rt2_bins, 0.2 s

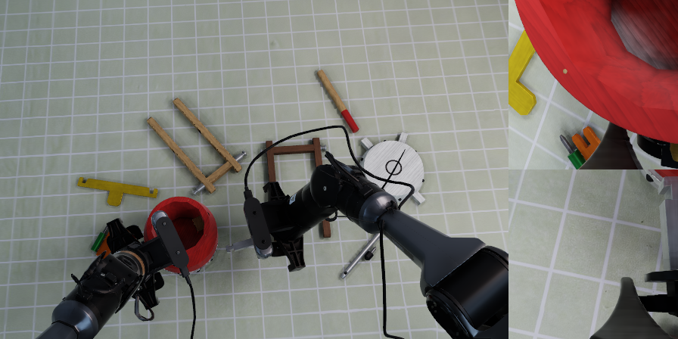R 276 18 48, -11 47 -87, 97 24 0, 36. L 260 214 50, 38 -2 -93, -86 -38 -34, 55. Camera -5 42 1074, 37 -2 -93, -4 -100 0

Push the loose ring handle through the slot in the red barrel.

0 128 128 128 128 128 128 255 128 128 128 128 128 128 112
